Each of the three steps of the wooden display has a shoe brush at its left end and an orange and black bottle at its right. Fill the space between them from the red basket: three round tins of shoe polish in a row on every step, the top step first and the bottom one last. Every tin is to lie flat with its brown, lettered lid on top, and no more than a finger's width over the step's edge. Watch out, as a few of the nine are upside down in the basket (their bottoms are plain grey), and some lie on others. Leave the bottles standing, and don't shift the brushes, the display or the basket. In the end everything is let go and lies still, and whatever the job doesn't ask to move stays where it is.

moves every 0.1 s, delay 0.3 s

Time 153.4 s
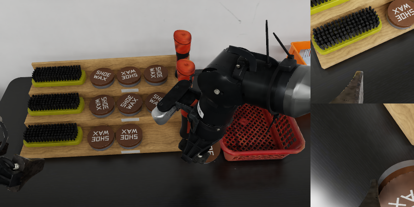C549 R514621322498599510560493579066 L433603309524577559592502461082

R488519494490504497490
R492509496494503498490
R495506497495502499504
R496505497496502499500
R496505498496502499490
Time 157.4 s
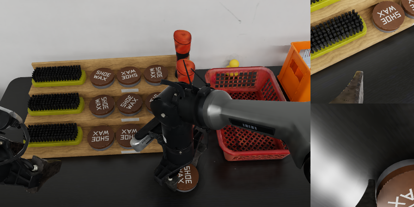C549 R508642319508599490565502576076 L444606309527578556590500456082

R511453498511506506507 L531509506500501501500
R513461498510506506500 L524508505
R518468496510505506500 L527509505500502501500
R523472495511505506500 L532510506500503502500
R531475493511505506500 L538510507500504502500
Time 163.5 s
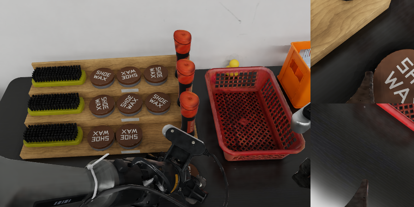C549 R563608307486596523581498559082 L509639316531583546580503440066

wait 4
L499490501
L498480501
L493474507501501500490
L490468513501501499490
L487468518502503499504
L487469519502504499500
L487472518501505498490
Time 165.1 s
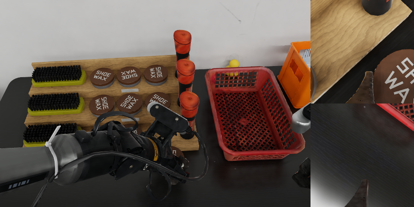C549 R563608307486596523581498559082 L499627323533585540574503432066

L495476511503509497504
L500482506503505497500
L502486504502501497490
L503487503
L504488502502500498504
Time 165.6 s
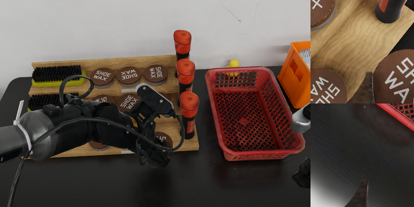C549 R563608307486596523581498559082 L494622327539585536565502424066

L504487503502500498500
L503489503502500498490
L501494502
L500498500501500500504
hold
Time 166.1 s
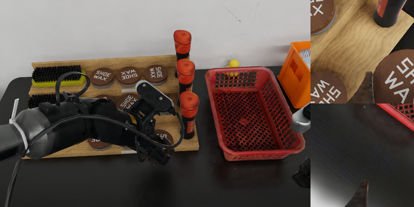C549 R563608307486596523581498559082 L495619328541583537565502424066

L500500500500500500490
hold
L500501500500500500504
L497506509
L494512519500500500490
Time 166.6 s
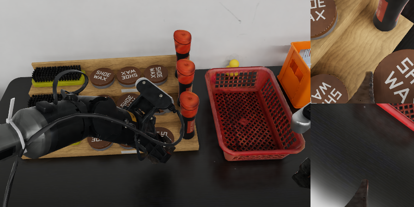C549 R563608307486596523581498559082 L495619328541583538565502424066

L495518528
L497523533500500500504
L501523533
L504522533500499500490
L504523522
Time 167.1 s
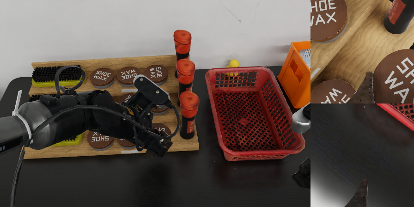C549 R563608307486596523581498559082 L494624336541583537565502424066

L502524512500499500504
L499522505
L498520503500500501490
L497516501
L497513500499499501504
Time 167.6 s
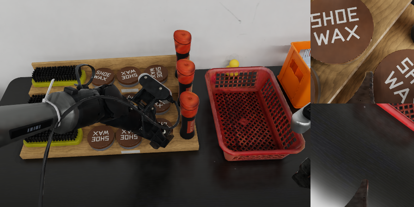C549 R563608307486596523581498559082 L495630342542582538565502424066

L497511499
L497510499498499501490
L497510499
L497509499498499501504
L497507499499499501514
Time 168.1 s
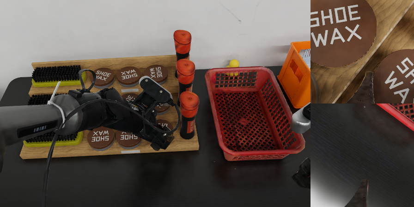C549 R563608307486596523581498559082 L495632343542582538565502424066

L497505499499500501510
L498503500500500500505
L499502500
hold
hold
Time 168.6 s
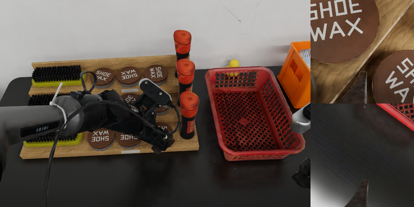C549 R563608307486596523581498559082 L495634343541583538565502424076

L500489499
L499477499500499500500
L490471494500495499507
L482466491501493499507
L474470487501491499500
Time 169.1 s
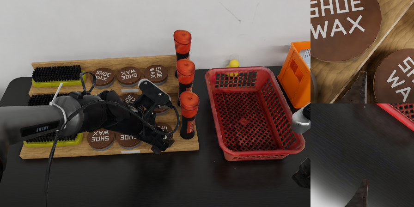C549 R563608307486596523581498559082 L494632342540584537566502425077

L469477483500490499500
L466481481500490499500
L466482481501491499500
L466483481501491499500
L466483482502492499500
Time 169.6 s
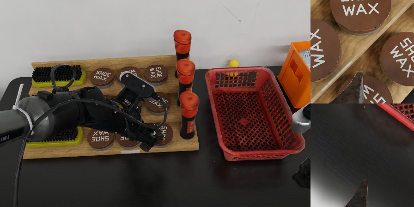C549 R563608307486596523581498559082 L483622336536583543576501435082

L465484482502492499500
L466484481501493499500
L466485480501493499500
L466486480501494499500
L466487479501495499500
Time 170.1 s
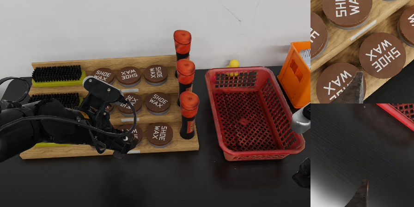C549 R563608307486596523581498559082 L469617329531581549583502445082

L467487479502495499500
L468486479502496499500
L468486479502496499500
L468486479501497499500
L469487479501497499500
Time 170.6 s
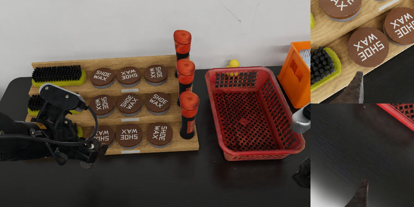C549 R563608307486596523581498559082 L454612321527580554588502453082

L472488480501498499500
L477489482501499499500
L482490484501499499500
L491493489
L494494491
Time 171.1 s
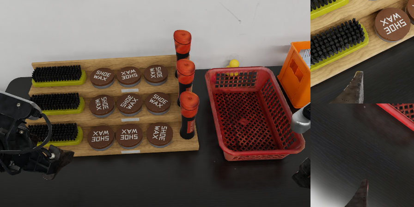C549 R563608307486596523581498559082 L440607314524579557591502459082

L494494492
L493493492501501499500
L495493493
L496492494502501500500
L497492494
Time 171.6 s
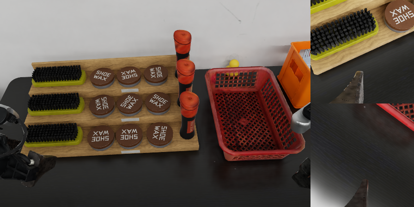C549 R563608307486596523581498559082 L436606311523579557592501461082

L497492494501500500500
L497493495
L500493497
L501494498
L503493500
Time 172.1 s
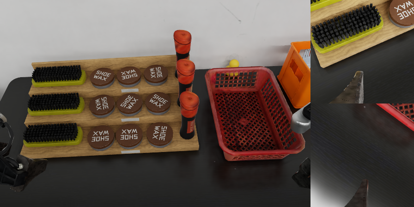C549 R563608307486596523581498559082 L433605309523578558593501462082

L503493500
L503493500
L503493500
L503495500
L502497500
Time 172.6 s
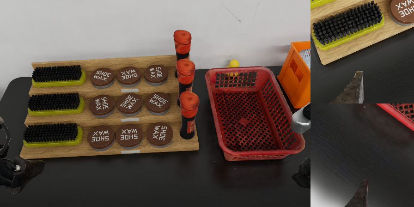C549 R563608307486596523581498559082 L432605309523578558592501462082

hold
hold
hold
hold
hold
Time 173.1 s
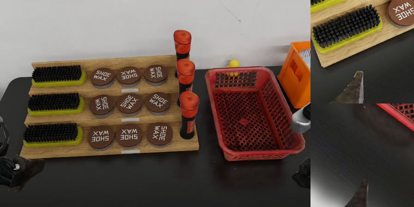C549 R563608307486596523581498559082 L433604309523578558592502461082

hold
hold
hold
hold
hold
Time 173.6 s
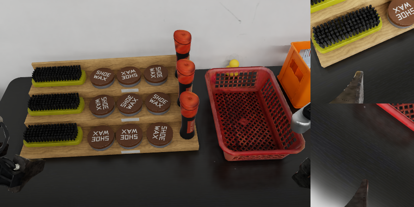C549 R563608307486596523581498559082 L433604309523578558592502461082

hold
hold
hold
hold
hold
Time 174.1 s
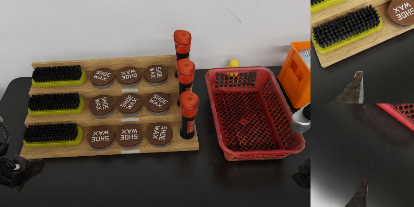C549 R563608307486596523581498559082 L433604309523578558592502461082

done
